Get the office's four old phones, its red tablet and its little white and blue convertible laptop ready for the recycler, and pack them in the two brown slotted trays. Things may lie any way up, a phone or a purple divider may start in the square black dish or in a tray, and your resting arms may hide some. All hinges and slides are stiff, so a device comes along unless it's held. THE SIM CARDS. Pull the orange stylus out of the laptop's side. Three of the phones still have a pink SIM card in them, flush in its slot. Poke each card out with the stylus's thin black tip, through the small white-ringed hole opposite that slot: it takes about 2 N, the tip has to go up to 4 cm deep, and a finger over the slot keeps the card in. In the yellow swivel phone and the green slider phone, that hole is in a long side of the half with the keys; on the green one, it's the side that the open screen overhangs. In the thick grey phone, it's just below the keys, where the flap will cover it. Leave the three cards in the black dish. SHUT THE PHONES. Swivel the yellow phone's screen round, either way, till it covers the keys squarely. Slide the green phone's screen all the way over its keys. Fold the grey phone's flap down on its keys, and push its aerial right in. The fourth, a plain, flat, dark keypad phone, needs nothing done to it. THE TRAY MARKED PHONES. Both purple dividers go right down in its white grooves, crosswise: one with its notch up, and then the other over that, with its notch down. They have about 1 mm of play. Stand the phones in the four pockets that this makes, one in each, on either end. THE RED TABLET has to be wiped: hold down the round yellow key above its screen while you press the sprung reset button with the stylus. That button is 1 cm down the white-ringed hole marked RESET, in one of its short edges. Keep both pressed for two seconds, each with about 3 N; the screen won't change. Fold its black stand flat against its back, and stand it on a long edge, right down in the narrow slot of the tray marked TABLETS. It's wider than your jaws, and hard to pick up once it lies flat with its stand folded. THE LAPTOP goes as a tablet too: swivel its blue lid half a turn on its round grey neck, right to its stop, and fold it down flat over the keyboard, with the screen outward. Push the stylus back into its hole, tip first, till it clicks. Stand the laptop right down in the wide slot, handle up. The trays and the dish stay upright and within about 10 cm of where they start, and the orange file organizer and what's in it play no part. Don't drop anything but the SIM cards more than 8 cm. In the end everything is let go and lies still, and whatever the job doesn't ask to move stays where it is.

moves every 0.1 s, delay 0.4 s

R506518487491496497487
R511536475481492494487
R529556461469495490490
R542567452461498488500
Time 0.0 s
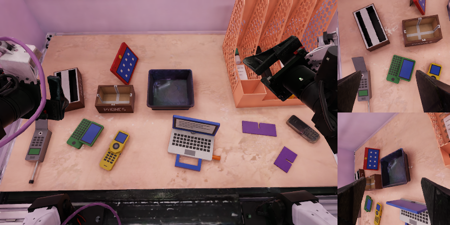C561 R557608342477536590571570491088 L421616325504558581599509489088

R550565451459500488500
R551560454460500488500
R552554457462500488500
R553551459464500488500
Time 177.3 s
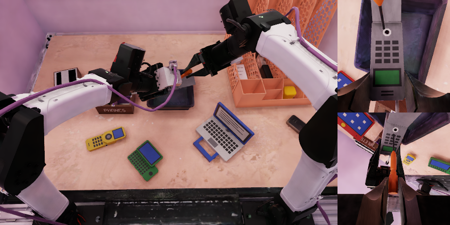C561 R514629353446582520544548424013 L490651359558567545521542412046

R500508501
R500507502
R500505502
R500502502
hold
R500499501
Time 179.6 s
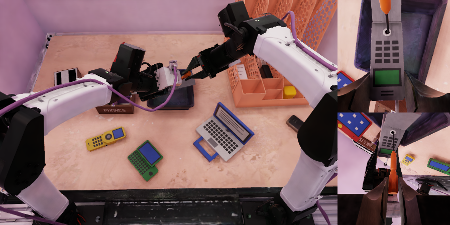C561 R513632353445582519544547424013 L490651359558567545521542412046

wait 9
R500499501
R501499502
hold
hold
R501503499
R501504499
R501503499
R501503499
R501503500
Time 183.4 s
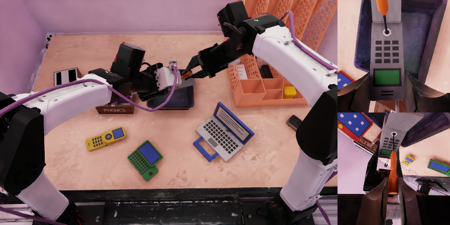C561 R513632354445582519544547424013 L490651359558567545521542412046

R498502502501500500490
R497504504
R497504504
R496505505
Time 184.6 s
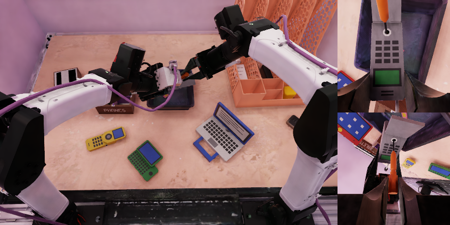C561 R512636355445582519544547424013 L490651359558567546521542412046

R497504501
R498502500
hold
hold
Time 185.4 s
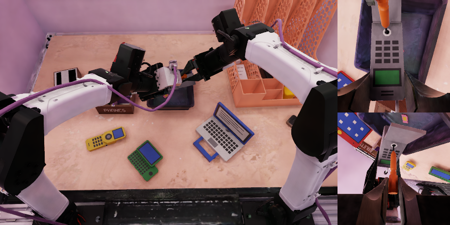C561 R511638356445581520544548424013 L490651359559567545521542412046

R511485491
R512479489
R513474487
R513468485 L499500502
R514462486 L498500503
R514458487502500501490 L497500503
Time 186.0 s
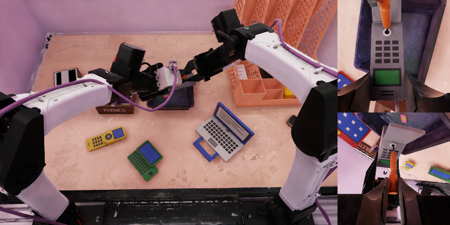C561 R511639356446582519544547424013 L490651359559567545521541411046

R512462488 L497500503
R511469490 L498500503
R509474492 L498500502
R508477493 L499500502
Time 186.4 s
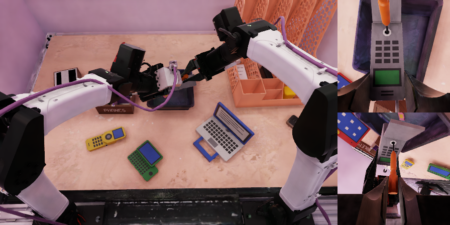C561 R512636355447583518544545423013 L491651358560567544520541411046

R508478493
R508478493
R507479493
R504484496
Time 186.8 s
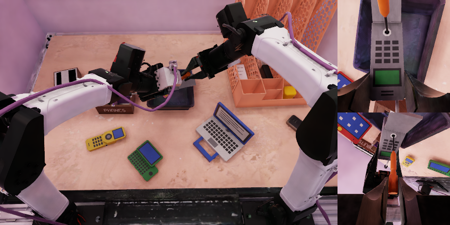C561 R513633354447582519544546423013 L490651359559567545520541411046

R500490499 L501501498
R498498501 L501501498
R498503502 L501501498
R499503503 L501501498
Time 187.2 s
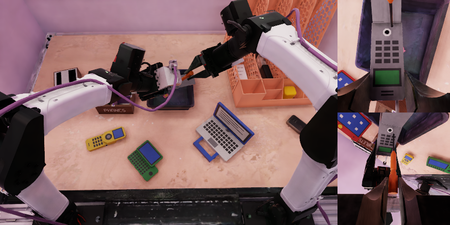C561 R515629352447582519544546423013 L490651360558567546521542412046

R499503503 L501501498
R499503503 L501501498
R499503503 L501501498
R499503503 L501501498
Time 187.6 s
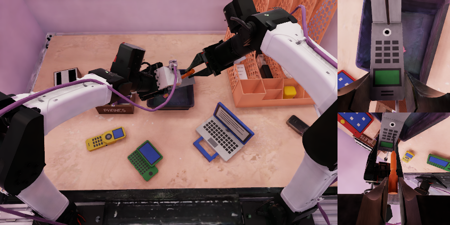C561 R515626351446582520544548424013 L490651360558567547521543412046

R499503503 L501501498
R499503503
R499503502
R499504502
R500504501
R500504500
R500504500
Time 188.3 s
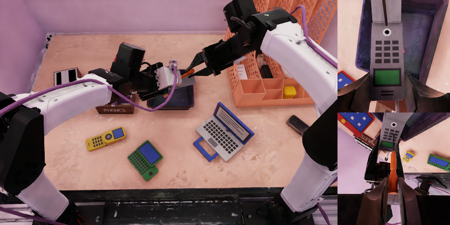C561 R515626352445581520544548424013 L490651359559567546521542412046

R500504500
R500503500
hold
hold
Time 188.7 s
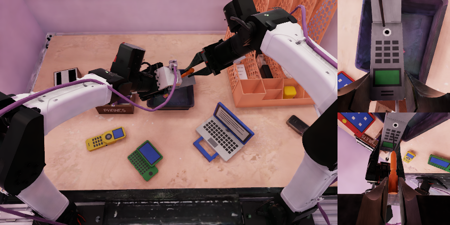C561 R515626352445581521544549425013 L490651359559567546521542412046

hold
hold
R501496511512498496490
R502492524525496492490
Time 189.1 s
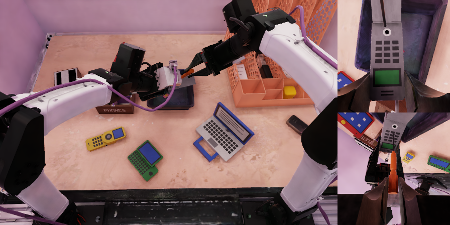C561 R515627352445581520544548424013 L490651359559567546521542412046

R502486532535495491490
R502481536541495491490
R502476530543496491490 L492499488494502498490
R501467527545497491490 L484498475488505496490
R502465523545498491490 L474491461482507493490
R503466521545499491490 L468483451479508490490
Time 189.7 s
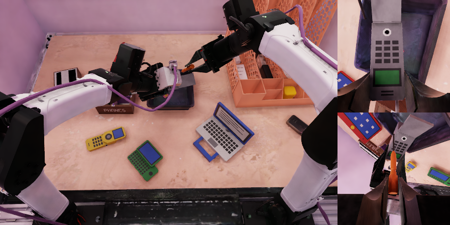C561 R516628359449580532548557434013 L490651359559567545521542412046

R506479514539501490490 L462465454477505482490
R508489508535502490490 L459456458475502476490
R506496501528502493490 L466457476468497473490
R503499497524501496490 L477456492464494471490
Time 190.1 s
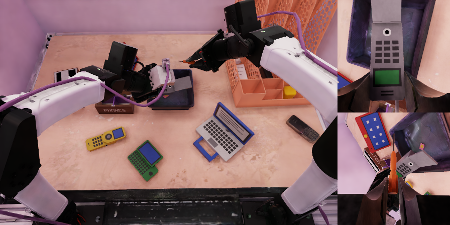C561 R517627365453569554555571457013 L485650355562569538521532408046

R501489500520501499490 L510471508466497473490
R499480503517500501490 L534496515466500475490
R498472506514501501490 L545517511468502481490
R498472505512501501490 L545521508473502485490
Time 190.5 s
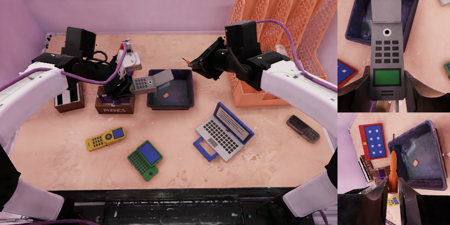C561 R519633364458560568562574474013 L470636350574561529530509405046

R499476502510501501490 L542512505481503488490
R499478501509501500490 L539503507487503489490
R499481500508500500490 L534502507492504491490
R500489499505500500490 L530507505493505493490
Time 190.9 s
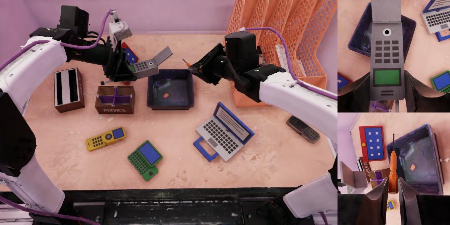C561 R519635364458554573563575480013 L474633359584551519534479408046

L523509500494505495490
R501507499 L517507497495504496490
R501507500 L511504495496503496490
R500505500 L509502495498503496490
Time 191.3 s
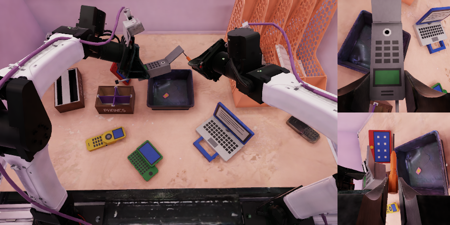C561 R519628365458548577562577486013 L483635363587547514531467411046

R500504500 L509502495498503496490
R500504500 L509503494498504497490
R500504500 L507504494497503498490
R500504500 L506505494497503499490
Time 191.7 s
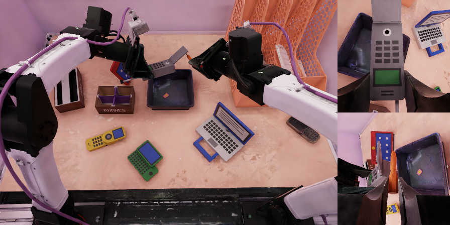C561 R519628365458547578562577487013 L486637364588546512530464412046

R500504500 L503506496497502499490
R500504500 L500504498
R500504500 L498502499
R500504500
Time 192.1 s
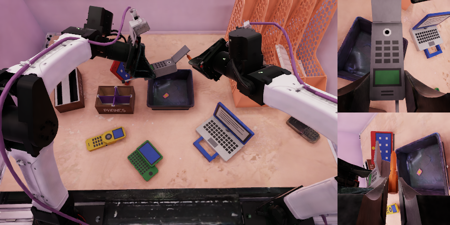C561 R519628365458547578562577487013 L488636363590543510528464411046

R500504500
R500503500
R500503500
hold
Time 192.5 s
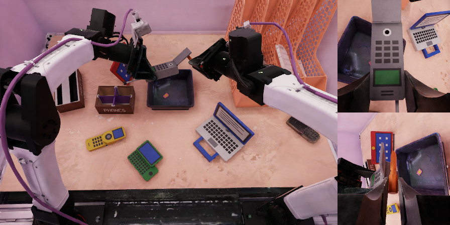C561 R519628365458547578562577487013 L489637363590543508526461411046

hold
hold
hold
hold
hold
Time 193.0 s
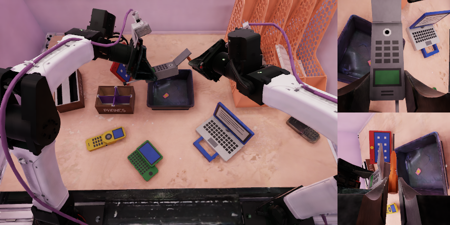C561 R519629365458548577562577486013 L488637362590543507526461412046

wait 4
R495495500498501499490
R491491501495502499490
R486483503496503499490
R481475505499503500490
R478477503500503501490
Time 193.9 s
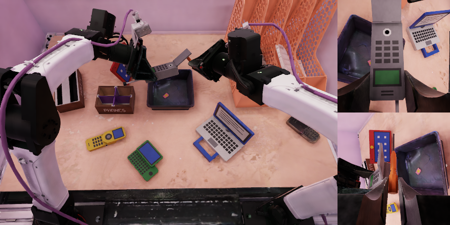C561 R519629364458548577562577486013 L488637362590543507526461412046

R474479502501503502490
R467479499503502504490
R463478497505501505490
R462482494505500506490
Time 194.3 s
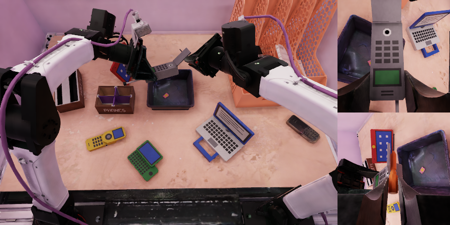C561 R515626365460551576564575483013 L488637362590543507526461412046

R461486492505499507490
R462493490505498507490
R465498488505497507490
R471499490504497507490
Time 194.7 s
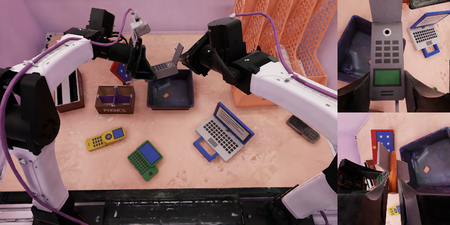C561 R510624365463553577565573481013 L488637363590543508526461412046

R479506489502497506490
R486511489499498504490
R490515489498498502490
R491516488497498501490
